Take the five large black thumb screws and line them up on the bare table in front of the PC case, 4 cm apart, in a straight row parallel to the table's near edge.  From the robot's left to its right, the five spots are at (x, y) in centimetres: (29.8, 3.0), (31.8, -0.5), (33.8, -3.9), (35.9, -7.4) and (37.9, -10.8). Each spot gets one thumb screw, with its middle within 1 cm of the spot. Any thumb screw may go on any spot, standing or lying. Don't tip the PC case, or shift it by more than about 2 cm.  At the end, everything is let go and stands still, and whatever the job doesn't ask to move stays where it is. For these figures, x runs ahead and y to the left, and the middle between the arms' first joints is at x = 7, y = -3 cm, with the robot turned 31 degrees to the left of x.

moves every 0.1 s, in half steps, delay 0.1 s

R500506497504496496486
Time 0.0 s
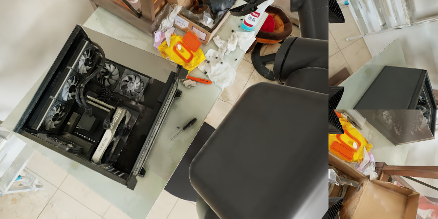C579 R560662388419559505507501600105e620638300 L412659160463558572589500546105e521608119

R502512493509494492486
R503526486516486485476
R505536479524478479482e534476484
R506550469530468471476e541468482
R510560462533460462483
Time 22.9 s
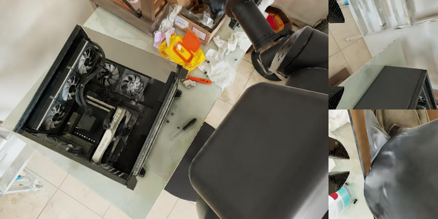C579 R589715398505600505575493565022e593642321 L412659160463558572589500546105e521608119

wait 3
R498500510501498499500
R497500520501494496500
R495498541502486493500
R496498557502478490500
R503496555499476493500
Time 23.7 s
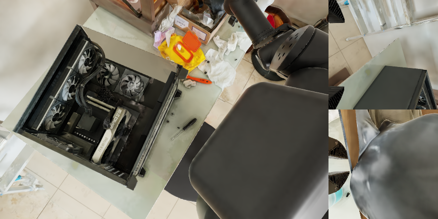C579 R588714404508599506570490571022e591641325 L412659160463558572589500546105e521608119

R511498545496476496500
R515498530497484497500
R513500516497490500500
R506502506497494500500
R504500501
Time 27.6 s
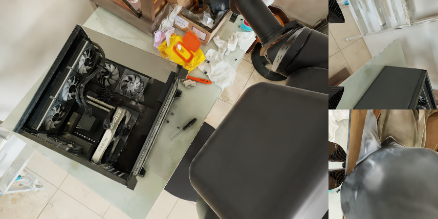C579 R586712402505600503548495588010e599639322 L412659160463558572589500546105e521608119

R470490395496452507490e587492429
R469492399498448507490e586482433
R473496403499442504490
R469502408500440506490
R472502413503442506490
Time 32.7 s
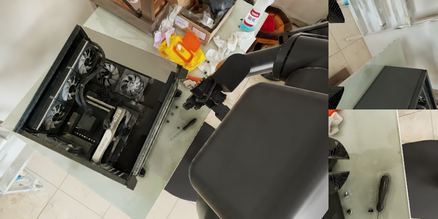C579 R529713301483598507434493425021e617629321 L412659160463558572589500546105e521608119

R574494604495530483500
R571498613496526482500
R565498627499520484500
R559498630499516490500
R553498624500512492500
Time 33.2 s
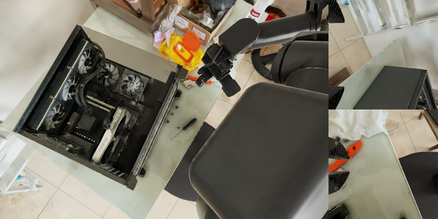C579 R546711327497600502418499443021e623612331 L412659160463558572589500546105e521608119

R545500610500508494500
R534498590
R529498573500504497500
R518498547
R512498533
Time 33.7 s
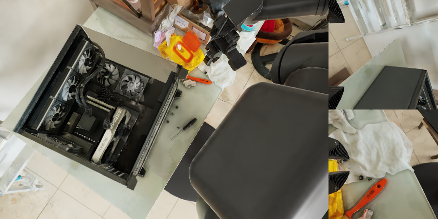C579 R556711350501600501414502448021e622603338 L412659160463558572589500546105e521608119

R504498513
R500500506
R499500501
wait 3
R499510499
R500524500
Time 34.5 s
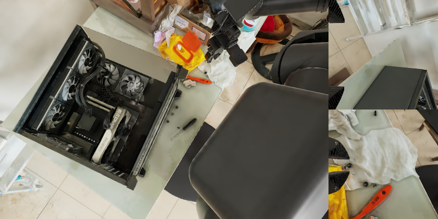C579 R557711353501600501414502448021e621602338 L412659160463558572589500546105e521608119

R503538500
R501546501
R500538500
R499528499
R499518499
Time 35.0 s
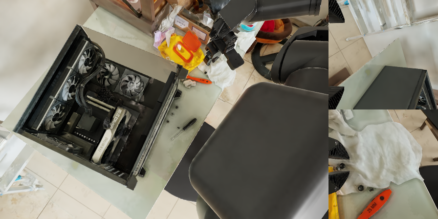C579 R557720353502600502414502448021e619605339 L412659160463558572589500546105e521608119

R499514499
R499506499499502501478
R500502497499502501478
R501502499500500500487
R500500500500500500490
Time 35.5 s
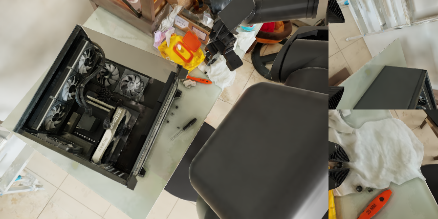C579 R557722353501600501414501449011e618607339 L412659160463558572589500546105e521608119

R499500499500500500490
R500500500500500500490
R499492499
R499484499
R499470501
R500460503
R500466503
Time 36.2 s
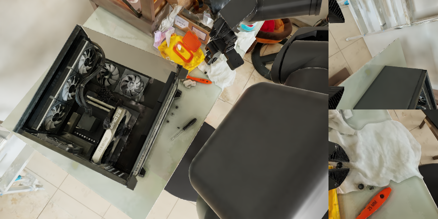C579 R557718353501600501414501449011e619604339 L412659160463558572589500546105e521608119

R501478501
R501490499
R501496499
hold
hold
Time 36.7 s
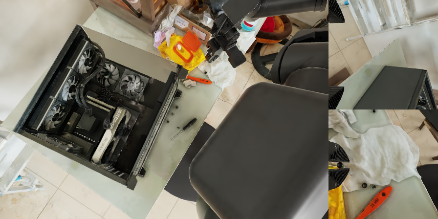C579 R557714353501600501414501449011e621601339 L412659160463558572589500546105e521608119

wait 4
R496498487
R493496476503500503490
R488494448506498509490
R485492425507496513490
R476490392507496516490
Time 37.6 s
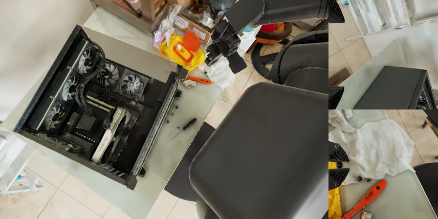C579 R555713346497600505415500447011e624604334 L412659160463558572589500546105e521608119

R468488375511496517490
R450492359511494514490
R438496353510494513490
R416500367508496511490
R407506378507498504490
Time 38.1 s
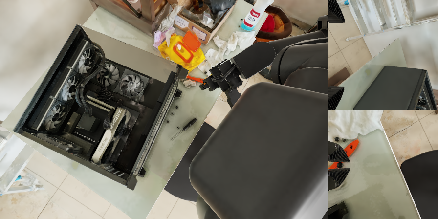C579 R545712317486597518417499444011e630616318 L412659160463558572589500546105e521608119

R405512411504498501490
R413520434500500500490
R434532478
R449540496
R472534514
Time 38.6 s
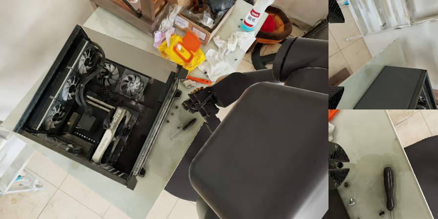C579 R525718302486597522417501444011e616639305 L412659160463558572589500546105e521608119

R484524513
R490518510
R493512507
R496506501501498499514
R497502500501498499512
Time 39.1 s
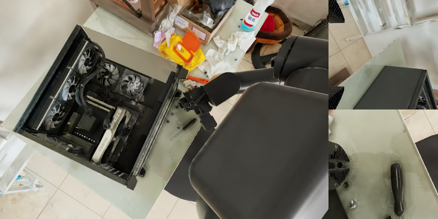C579 R523722304487597522417501444011e613641305 L412659160463558572589500546105e521608119

R497502497500500500510
hold
hold
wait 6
R504488493
R510476485
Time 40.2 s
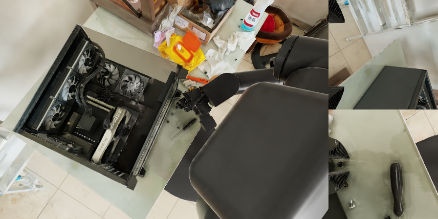C579 R523722304487597522418502443022e613641305 L412659160463558572589500546105e521608119

R524460482497502500500
R538452485496506499500
R552460519492514494500
R562472546486518491500
R571484596487522490500
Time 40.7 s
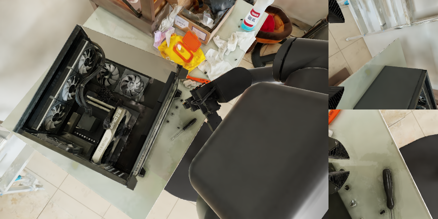C579 R533712304492599515413500451022e620634309 L412659160463558572589500546105e521608119

R579490616486522488500
R573500630490518490500
R562508627492512494500
R551512607493508496500
R543510593494506494500
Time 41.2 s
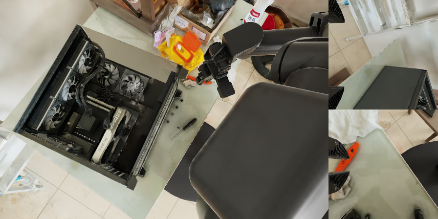C579 R548713331498600503407499463022e626619322 L412659160463558572589500546105e521608119

R529508558496502496500
R518504544499502499500
R508500517
R505500511
R503500500
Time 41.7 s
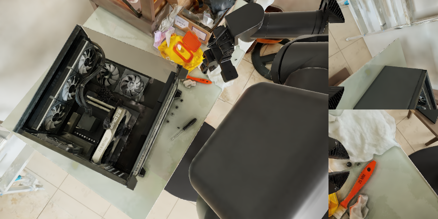C579 R552714340499600500406499465022e626614327 L412659160463558572589500546105e521608119

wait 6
R500514500
R500530500
R501536499
R499536496
R497526497
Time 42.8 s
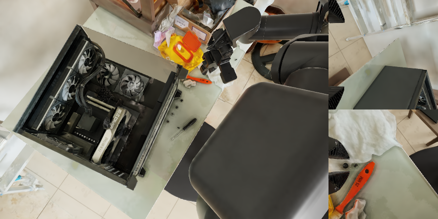C579 R552719340500600500406500465022e625616327 L412659160463558572589500546105e521608119

R499518499
R499510499500500500478
R500504497500500500478
R499502499500500500486
R500502500500500500490
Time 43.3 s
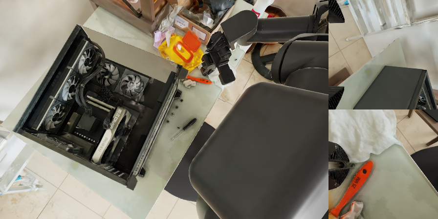C579 R552722340500600500406500465010e624617327 L412659160463558572589500546105e521608119

R499502499500500500490
R499502499500500500490
R500492500
R501484499
R500468500
R500460503
R500466506
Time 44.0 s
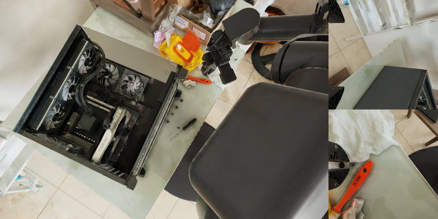C579 R552718339500600499406500465010e625616327 L412659160463558572589500546105e521608119

R501478504
R500488503
R499494501
hold
hold
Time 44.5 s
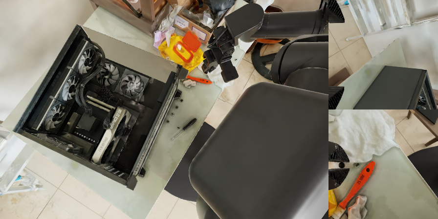C579 R552714339500600500407500465010e626614327 L412659160463558572589500546105e521608119

hold
R499498496501496501490
R495498489501490504490
R488496470501480507490
R485492459503474509490
R478492440505462511490
R474492430507454513490
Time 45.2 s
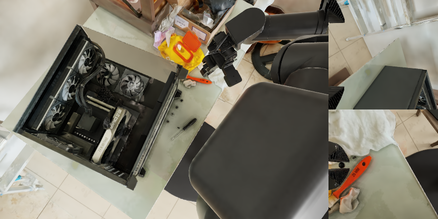C579 R549713334493600503414496450010e627613327 L412659160463558572589500546105e521608119

R469494422507448513490
R464498426510444513490
R458502434511444511490
R455506446513446510490
R452514460511456509490
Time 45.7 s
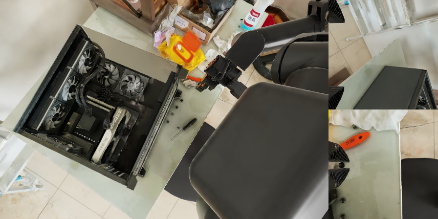C579 R540713318480598507448496415010e624614329 L412659160463558572589500546105e521608119

R452520471508464506490
R456528484506478503490
R462532495503488503490
R472526500
R480520503
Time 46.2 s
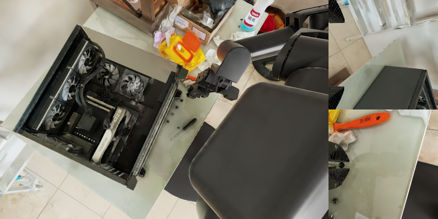C579 R530720313475596508469500405010e616624329 L412659160463558572589500546105e521608119

R486516503
R492512500
R496506499500500500514
R499502499500500500513
R499502499500500500510
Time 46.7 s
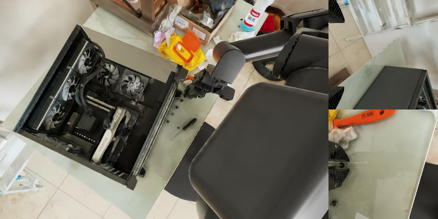C579 R528722313475596508469500405015e614627328 L412659160463558572589500546105e521608119

hold
hold
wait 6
R507490499
R513482496
R530466493499504496500
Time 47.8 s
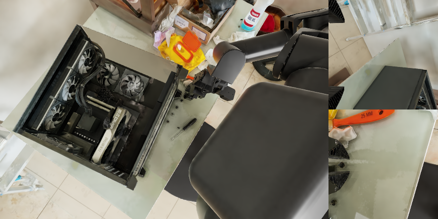C579 R529721313475596508469500405022e614626328 L412659160463558572589500546105e521608119

R541454491497510494500
R545456495494520491500
R552464496492526486500
R542476501495524486500
R533482502497522489500
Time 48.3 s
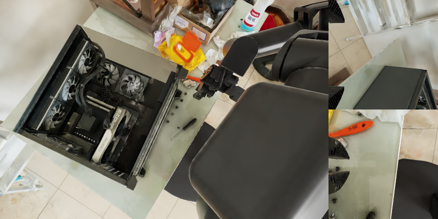C579 R540712311485599506455499411022e620619329 L412659160463558572589500546105e521608119

R521488499497516491500
R516492499497510494500
R506496500
hold
hold
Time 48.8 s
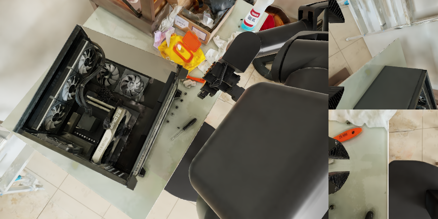C579 R544710311491599505446500416022e622617329 L412659160463558572589500546105e521608119

hold
hold
hold
hold
hold
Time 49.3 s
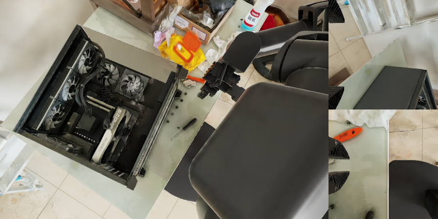C579 R544710311491599505446500416022e622617329 L412659160463558572589500546105e521608119

hold
hold
hold
hold
hold
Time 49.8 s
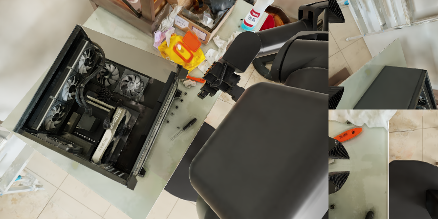C579 R544710311491599505446500416022e622617329 L412659160463558572589500546105e521608119

hold
hold
hold
hold
hold
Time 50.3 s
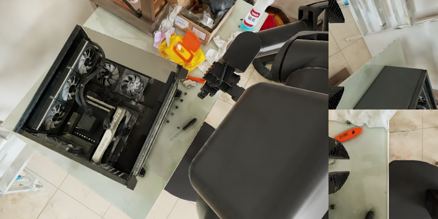C579 R544710311491599505446500416022e622617329 L412659160463558572589500546105e521608119

done
